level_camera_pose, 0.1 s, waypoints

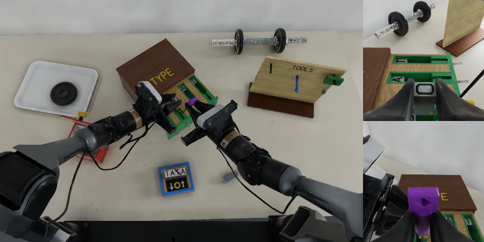R 31 630 305, -60 24 77, 79 0 61, 16. L -17 702 356, 73 37 57, 62 0 -79, 22. Camera 865, 0 92 38, 100 -1 0
R508657326440524577579500561016 L496676339573537557562500421022

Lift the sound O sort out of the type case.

R508658326440523577579500561000 L493673344573539557562500421012
